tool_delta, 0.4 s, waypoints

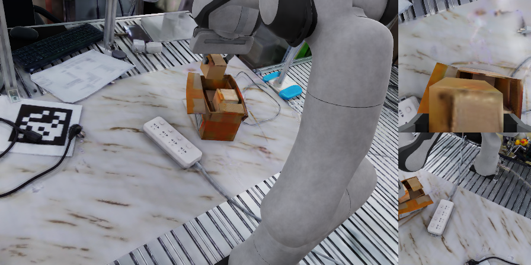R 200 594 937, -1 100 1, 94 1 34, 57. Camera 815, 17 69 70, 97 -24 0

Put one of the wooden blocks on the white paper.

R471360507500498470493
